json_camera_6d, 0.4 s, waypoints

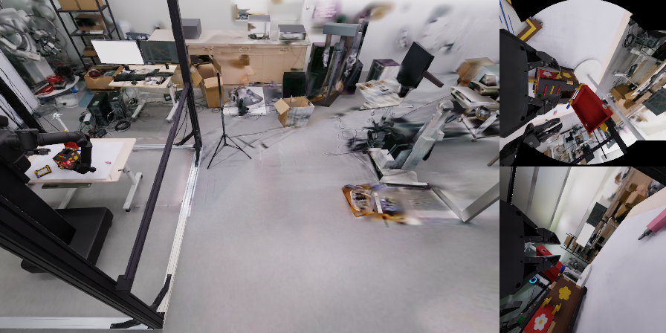R -1538 -133 2222, -32 -66 68, -79 58 20, 29. L -1840 -134 2198, 57 -3 82, 77 -34 -54, 60. Camera 1713, 0 -67 -74
{"right": {"position": [-1.538, -0.133, 2.222], "rotation": [0.523, 0.474, 0.708, -0.791, 0.580, 0.196], "gripper": 0.029}, "left": {"position": [-1.840, -0.134, 2.198], "rotation": [-0.296, -0.939, 0.174, 0.766, -0.342, -0.544], "gripper": 0.060}}

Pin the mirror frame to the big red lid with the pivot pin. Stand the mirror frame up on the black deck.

{"right": {"position": [-1.523, -0.126, 2.223], "rotation": [0.343, 0.697, 0.630, -0.924, 0.372, 0.091], "gripper": 0.030}, "left": {"position": [-1.872, -0.086, 2.209], "rotation": [-0.012, -0.983, 0.184, 0.848, -0.107, -0.518], "gripper": 0.074}}
